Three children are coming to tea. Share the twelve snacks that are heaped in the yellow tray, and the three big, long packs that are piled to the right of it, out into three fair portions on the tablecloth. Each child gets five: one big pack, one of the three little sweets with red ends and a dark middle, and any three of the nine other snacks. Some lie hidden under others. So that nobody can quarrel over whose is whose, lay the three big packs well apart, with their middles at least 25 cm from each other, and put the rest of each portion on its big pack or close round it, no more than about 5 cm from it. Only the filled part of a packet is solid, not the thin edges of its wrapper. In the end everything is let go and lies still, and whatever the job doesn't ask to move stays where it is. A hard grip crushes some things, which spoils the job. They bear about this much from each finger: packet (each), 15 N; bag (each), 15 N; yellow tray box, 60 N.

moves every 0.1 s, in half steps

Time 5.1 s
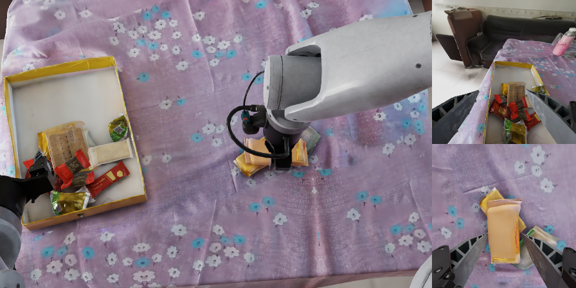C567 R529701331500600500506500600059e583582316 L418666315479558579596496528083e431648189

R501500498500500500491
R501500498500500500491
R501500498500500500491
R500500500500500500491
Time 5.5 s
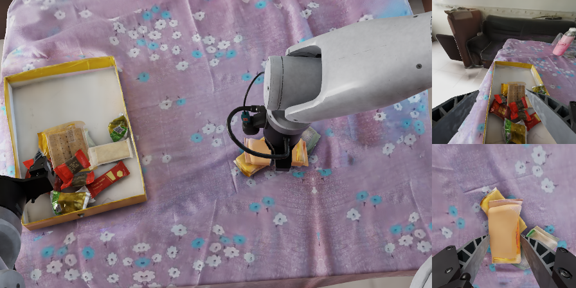C567 R529701330500600500506500600046e583582316 L418666315479558579596496528083e431648189

R500500500500500500491
R500500500500500500491
R500500500500500500491
R500500500500500500495
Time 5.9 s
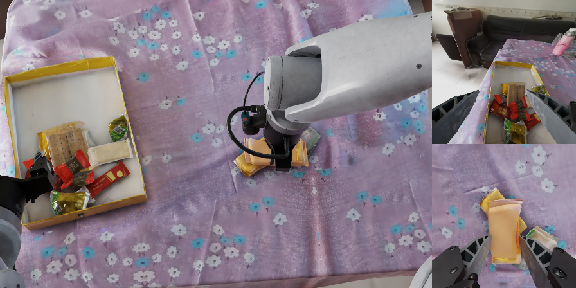C567 R529701330500600500506500600042e583582316 L418666315479558579596496528083e431648189

R500500500500500500495
R500480500500500500495
R500458500500500500506
R477454486
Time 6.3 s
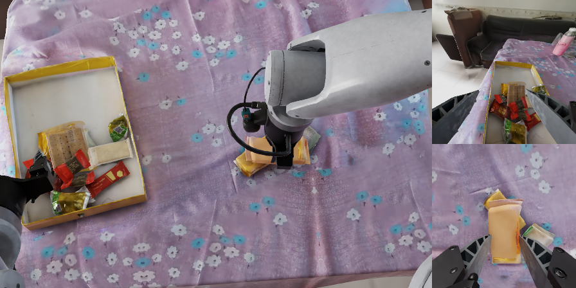C567 R528696330500600500506500600042e584580315 L418666315479558579596496528083e431648189

R458462469e477472505
R453470463499496502500e465470511
R453482465503492499500
R448492459503494499500
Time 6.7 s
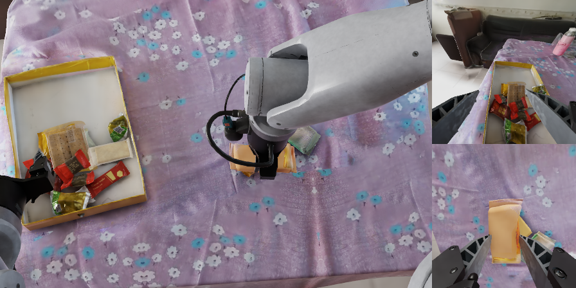C567 R521691324500600500506500600042e580576316 L418666315479558579596496528083e431648189

R451498456500494500500
R452500454498494499500e436480514
R446502452498492499500e421474516
R460500470503490499500
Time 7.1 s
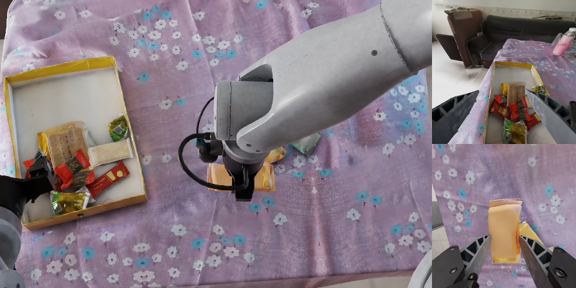C567 R510691314500600500502500600042e567574319 L418666315479558579596496528083e431648189

R459500465502492501500
R448500455500492500500e430490506
R462500464500492500500e436482502
R463500471503490499500
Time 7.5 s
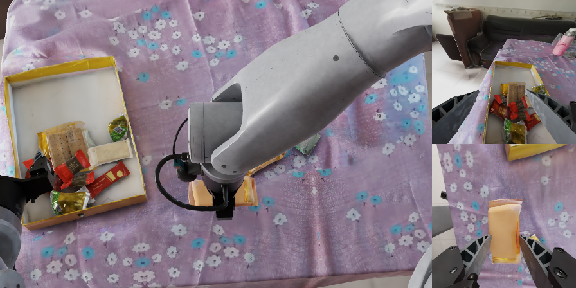C567 R502691307500600500499500600042e556572320 L418666315479558579596496528083e431648189

R458500463501492498500
R446500454499490502500
R448502455499488502500
R451502458500490500500e427492490
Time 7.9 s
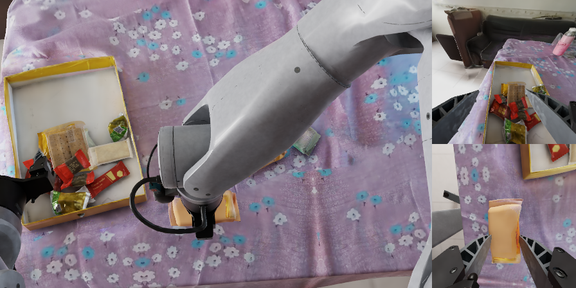C567 R492691299500600499493501600042e546573320 L418666315479558579596496528083e431648189

R452502461500490500500e427490486
R456502466503488499500
R456504466502490501500
R459506465500492500500
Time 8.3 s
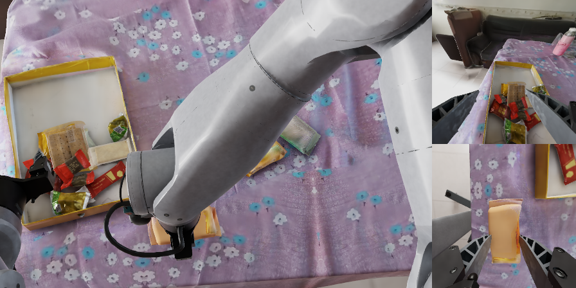C567 R484692292500600500487500599042e534573318 L418666315479558579596496528083e431648189

R463508466500492500500
R466514470500492500500e451506483
R472518471e453506482
R484514484
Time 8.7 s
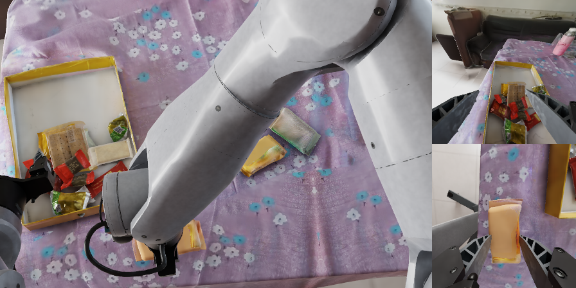C567 R478694287500600500484500599042e526574315 L418666315479558579596496528083e431648189

R491516490
R493522496500498500500
R494522494
R497514495
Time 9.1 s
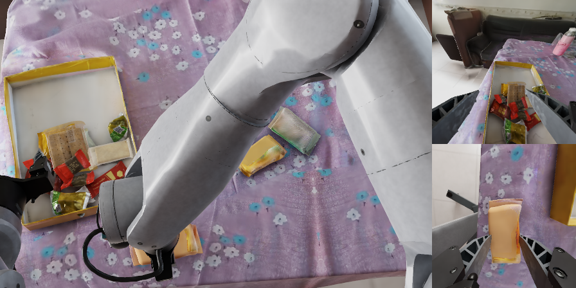C567 R476697285500600500483500598042e523577315 L418666315479558579596496528083e431648189

R499512497
R500514500e487502494
R500516500e485502493
R502516501
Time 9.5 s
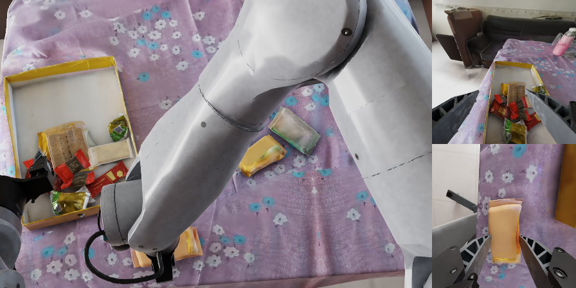C567 R476699285500600499483501598042e522578314 L418666315479558579596496528083e431648189

R499514502
R501510498
R501504498
hold
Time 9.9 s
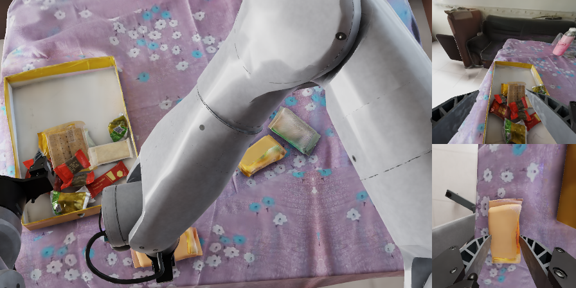C567 R476701285500600500483500598042e521579314 L418666315479558579596496528083e431648189

hold
R500502500500500500523
R500500500500500500523
R500498500500500500514
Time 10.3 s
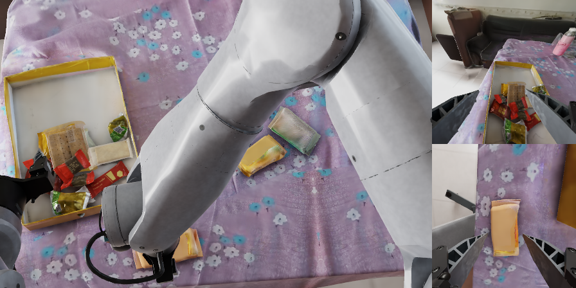C567 R476701285500600500483500598063e521578314 L418666315479558579596496528083e431648189

hold
R501474503
R501452503
R515452524502498501500
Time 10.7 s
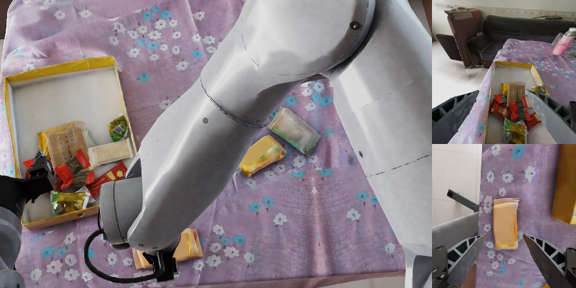C567 R477696285500600499482501598064e524575314 L418666315479558579596496528083e431648189

R534462543502496501500
R541472548
R545482549500496500500
R550492553500494500500
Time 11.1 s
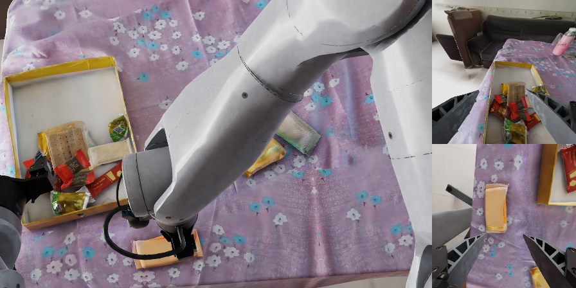C567 R485692294500600500478500597064e533569316 L418666315479558579596496528083e431648189

R545496547500496500500
R544496546500494500500
R549498550500490500500e540478501
R538498542
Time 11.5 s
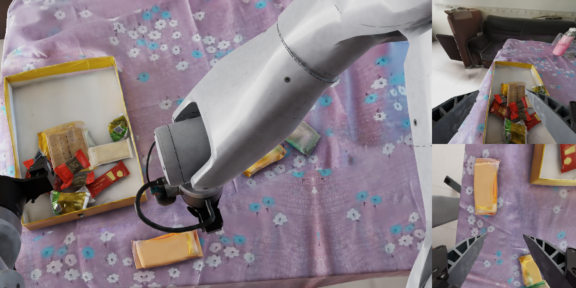C567 R494692303500600499472501596064e541566317 L418666315479558579596496528083e431648189

R538496542502492501500
R543498548502486501500
R535498535500494500500
R530498535500494500500
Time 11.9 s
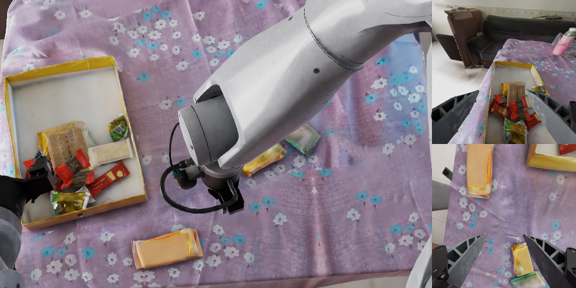C567 R502692310500600499464501593064e546563317 L418666315479558579596496528083e431648189

R538500544500486500500
R546502551502484501500
R544504551502484501500
R542508546501486498500
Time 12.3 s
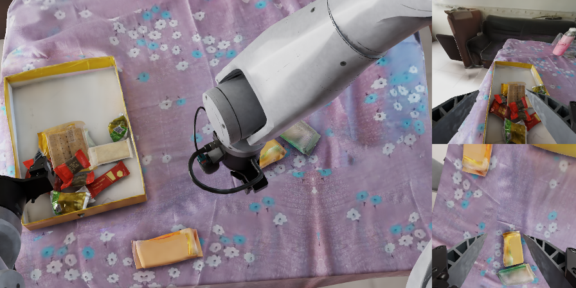C567 R510693319500600499452500588064e550561317 L418666315479558579596496528083e431648189

R540510545503488499500
R535514539502488501500e520508504
R534518537500488500500e519512506
R530522531500490500500
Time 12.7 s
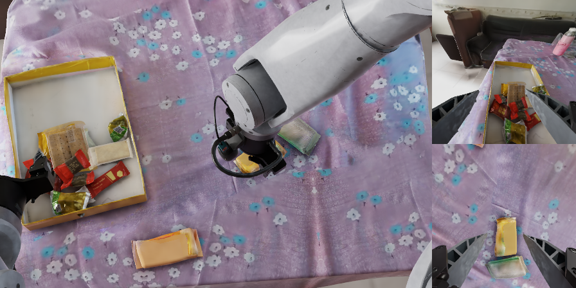C567 R516695326500600500445500583064e552562317 L418666315479558579596496528083e431648189

R527522526500492500500
R518516515
R513518511
R510520508500498500500
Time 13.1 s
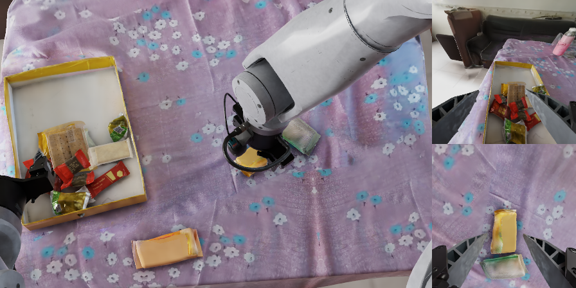C567 R520699330499600500441500581064e553565318 L418666315479558579596496528083e431648189

R510520508
R507512504
R503512503
R499514502
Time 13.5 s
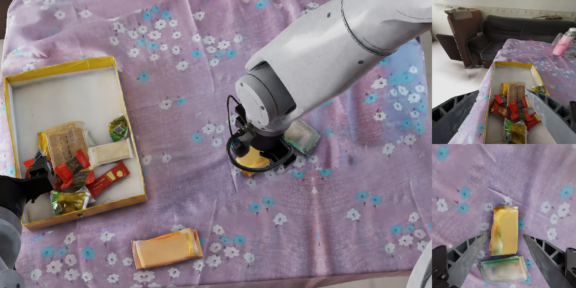C567 R521702330500600500441500581064e552567319 L418666315479558579596496528083e431648189

R500514500
R497514501
R497514501
R496510501
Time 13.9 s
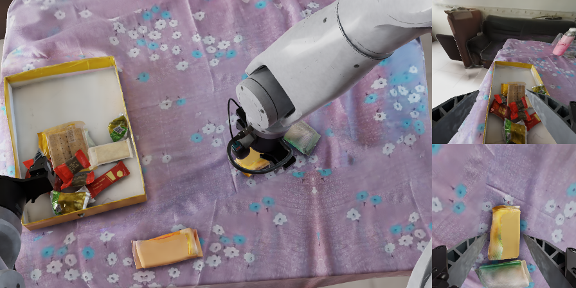C567 R521705330500600500441500581064e552569320 L418666315479558579596496528083e431648189

R496504499
R496500501
R496498501
R496498501
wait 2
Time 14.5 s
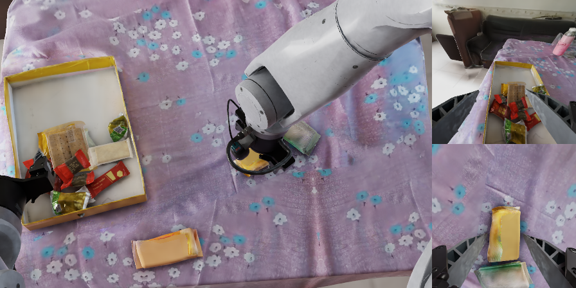C567 R521705330500600500441500581064e552570320 L418666315479558579596496528083e431648189

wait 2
R500500500500500500495
R499500502500500500495
R499500502500500500491
R500500500500500500491
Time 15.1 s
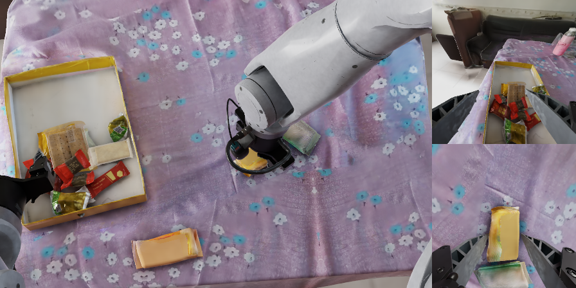C567 R521705330500600500441500581055e551570320 L418666315479558579596496528083e431648189

R501500498500500500491
R500500500500500500491
R500500500500500500491
R500500500500500500491
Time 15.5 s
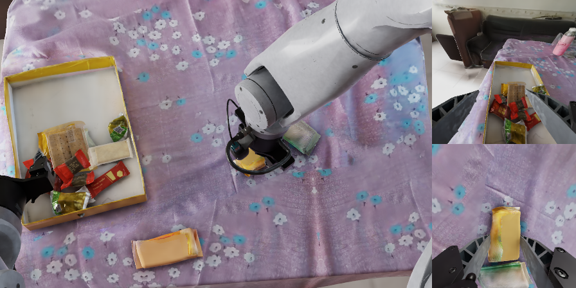C567 R521705330500600500441500581042e551570320 L418666315479558579596496528083e431648189

R500500500500500500491
R500500500500500500491
R500500500500500500491
R500500500500500500491
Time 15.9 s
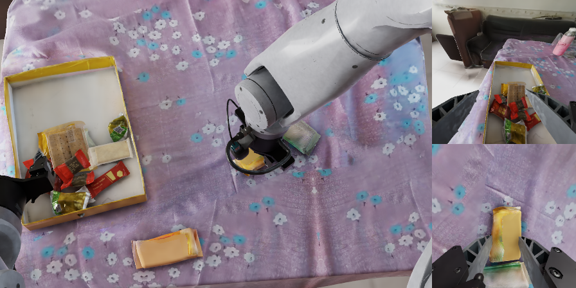C567 R521705330500600500441500581037e552570320 L418666315479558579596496528083e431648189

R500500500500500500495
R500500500500500500495
R500480500500504500495
R500460500500508500506
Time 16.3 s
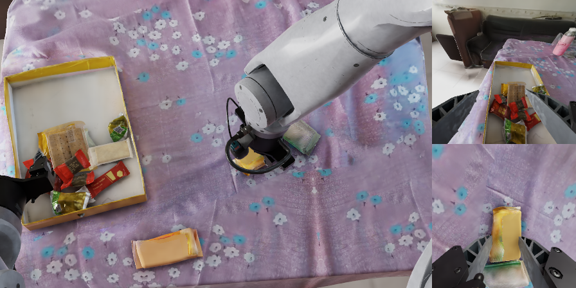C567 R521703330500600500442500582037e552568319 L418666315479558579596496528083e431648189

R475446519500520500500
R451444534500532500500
R435454543504536501500
R436468540502536501500
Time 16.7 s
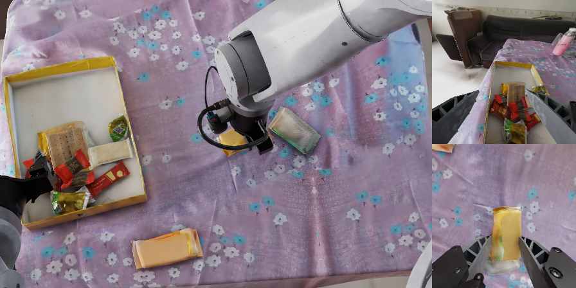C567 R512693336500600500463500593038e551565318 L418666315479558579596496528083e431648189

R439482537500534500500
R442490535500534500500
R446496530500534500500
R448500529500534500500
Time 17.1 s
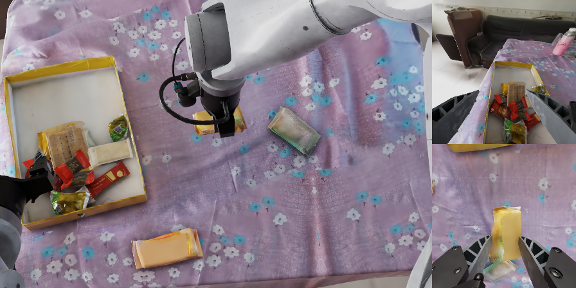C567 R500690343500600500488500599038e546568319 L418666315479558579596496528083e431648189

R451506528500536500500e480538508
R451510528500536500500e478540508
R454514523500536500500
R459518522500536500500
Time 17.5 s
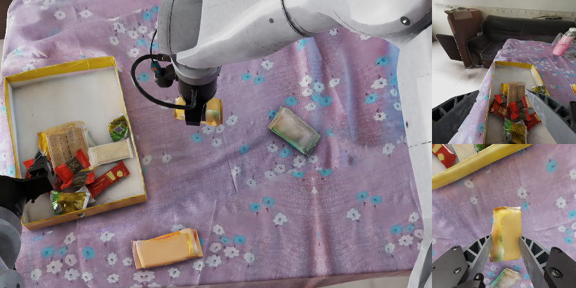C567 R492691348500600500512500599038e542574320 L418666315479558579596496528083e431648189

R462522519500534500500
R466526518500534500500
R470528513498536499500e460530495
R475526513498534499500e458526492
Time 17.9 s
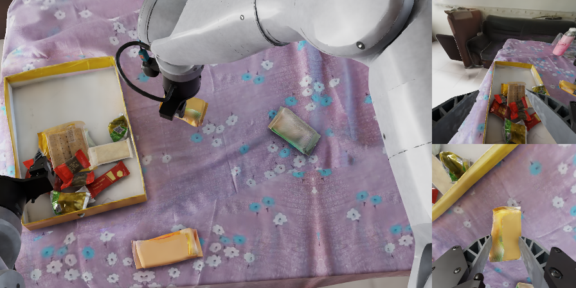C567 R483696352499600499541501591038e536582320 L418666315479558579596496528083e431648189

R487518513503518497500
R494520504501518498500
R496522501498522499500
R496522501498522499500e479514493
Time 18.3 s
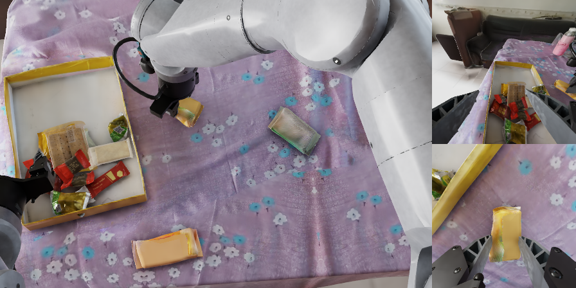C567 R481699354499600499554501584038e532586319 L418666315479558579596496528083e431648189

R496516499500512500500e477502492
R503514503
R503512503
R504514501
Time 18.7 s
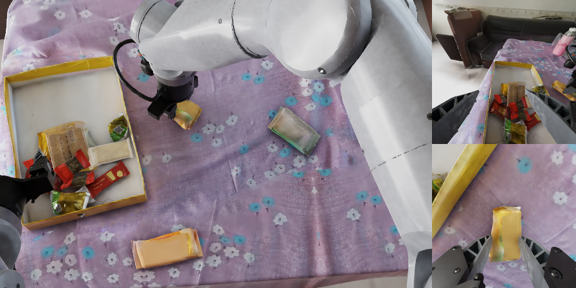C567 R481702354499600500557500582038e530587318 L418666315479558579596496528083e431648189

R504518499
R503516499
R503512499e485502495
R503506499e487498496
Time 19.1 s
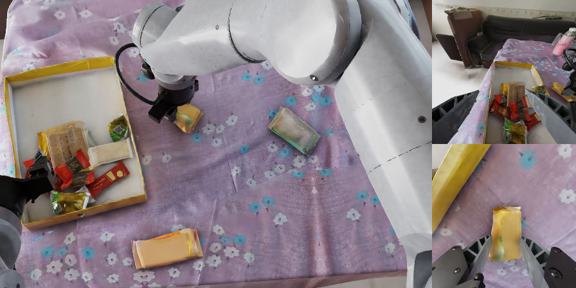C567 R481704353499600500557501582038e528588318 L418666315479558579596496528083e431648189

R503500503
R501498503
hold
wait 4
R502500501500502500527
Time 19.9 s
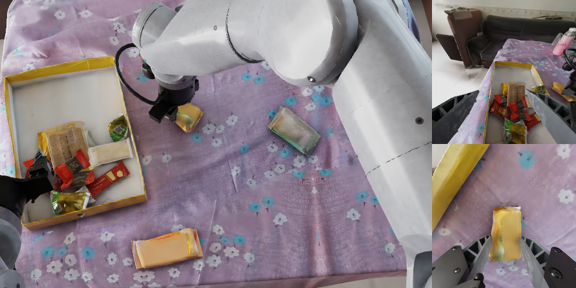C567 R481704354500600500557500582042e528588318 L418666315479558579596496528083e431648189

R502500501500502500527
R502498501500500500517
R500496500
R500476500e493474496
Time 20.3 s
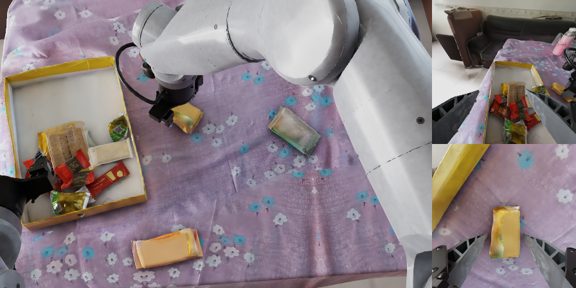C567 R481704354500600500557500582064e528587318 L418666315479558579596496528083e431648189

R502456501e496456494
R534442499
R567440489
R584456490
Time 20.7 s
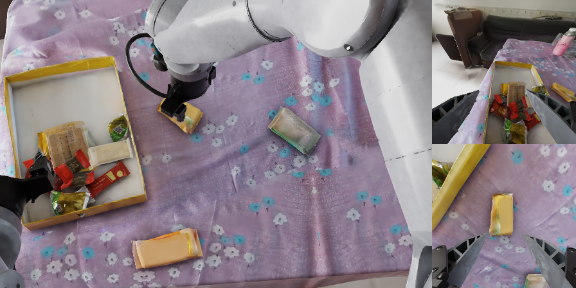C567 R490694352500600500556500583064e533574318 L418666315479558579596496528083e431648189

R577472492500504500500
R558484490
R558490490
R566494491500504500500
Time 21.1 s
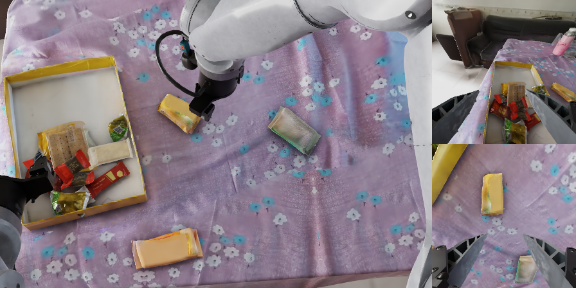C567 R500691350499600500557500582064e542568318 L418666315479558579596496528083e431648189

R553498493
R551500492
R561502487500504500500
R574502487498508499500
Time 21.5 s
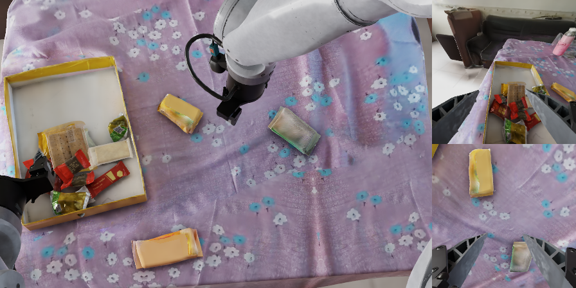C567 R512691348500600500559500581064e550564318 L418666315479558579596496528083e431648189

R570500488500506500500
R563502488
R561504487500506500500
R556506489500506500500e550502496
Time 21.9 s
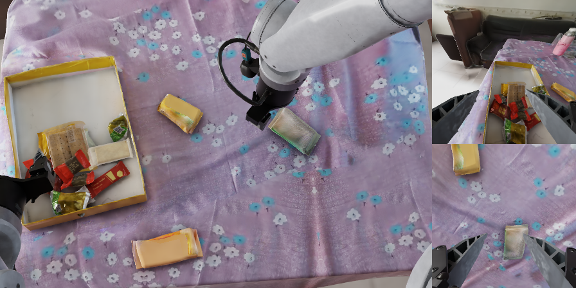C567 R525692346500600500562500579064e559562317 L418666315479558579596496528083e431648189

R554508491500506500500e550504496
R548514489497506501500
R547518491
R539526492500504500500
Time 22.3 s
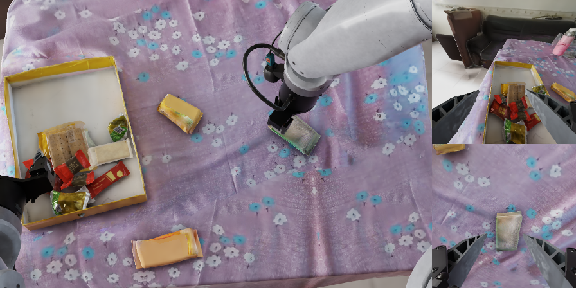C567 R536695344500600501564500577064e567564317 L418666315479558579596496528083e431648189

R530530491
R518522491
R513522494
R509524499
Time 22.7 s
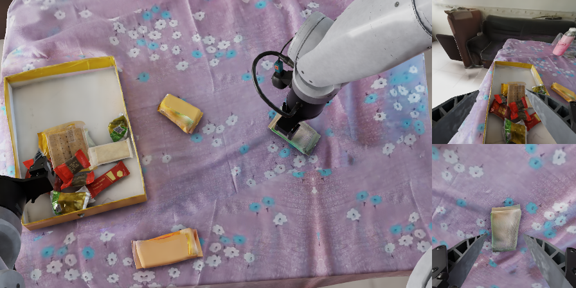C567 R539698344500600501564500576064e568566317 L418666315479558579596496528083e431648189

R508524496
R505516497
R501514498
R498514499
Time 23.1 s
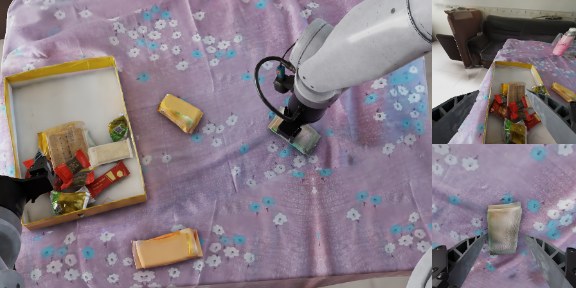C567 R541702343500600500565500576064e568569318 L418666315479558579596496528083e431648189

R498516499
R498516499
R498516499
R498510499
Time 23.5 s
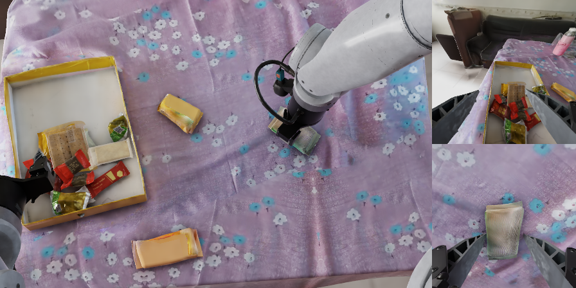C567 R541705343500600500565500576064e567571319 L418666315479558579596496528083e431648189

R498504499
hold
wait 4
R500500500500502500495
R500500500500502500495
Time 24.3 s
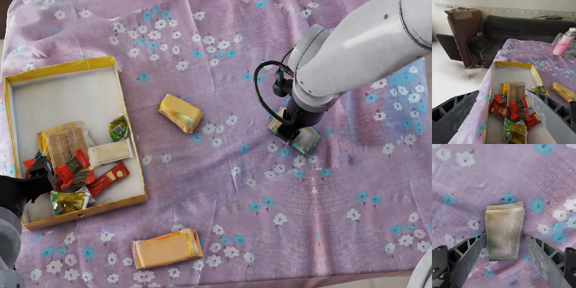C567 R540705343500600500565500576061e567571319 L418666315479558579596496528083e431648189

R500500500500500500491
R500500500500500500491
R500500500500500500491
R500500500500500500491
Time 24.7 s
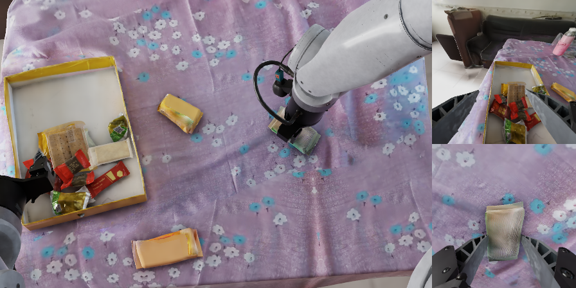C567 R540705343500600500565500576050e567571319 L418666315479558579596496528083e431648189

R500500500500500500491
R500500500500500500491
R500500500500500500491
R500500500500500500491
